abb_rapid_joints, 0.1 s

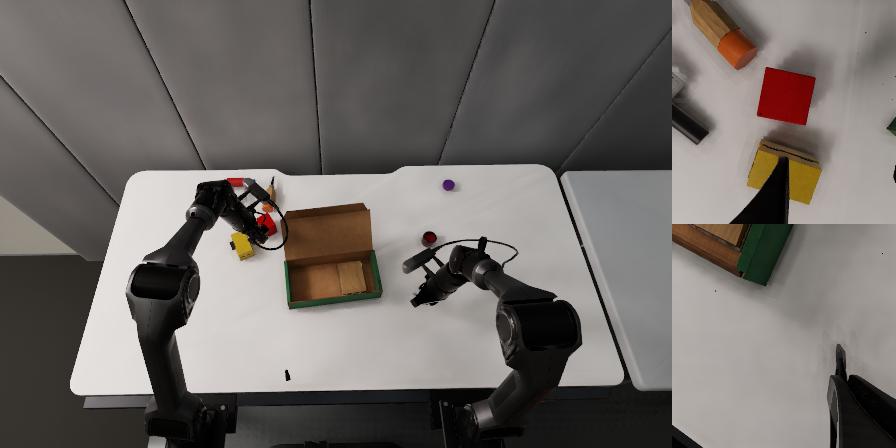R joints 4 104 -50 17 41 -42, 283 -222 59, 1 23 -97, 55 -81 -18, 7. L joints -6 118 -93 -12 55 43, 448 208 104, 13 -21 -97, -69 -72 6, 69. Camera -46 5 1025, 49 -1 -87, 0 -100 1
T_ROB_R: MoveAbsJ [4.2,103.8,-49.6,16.8,41.1,-42.2], vmax, fine, tool0;
T_ROB_R: g_MoveTo 6.8;
T_ROB_L: MoveAbsJ [-6.1,117.9,-92.7,-11.9,55.2,43.1], vmax, fine, tool0;
T_ROB_L: g_MoveTo 68.9;

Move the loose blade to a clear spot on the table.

T_ROB_R: MoveAbsJ [7.1,98.2,-39.3,18.9,43.1,-46.8], vmax, fine, tool0;
T_ROB_R: g_MoveTo 0.0;
T_ROB_L: MoveAbsJ [-3.9,125.9,-101.9,-16.9,53.9,58.6], vmax, fine, tool0;
T_ROB_L: g_MoveTo 68.0;
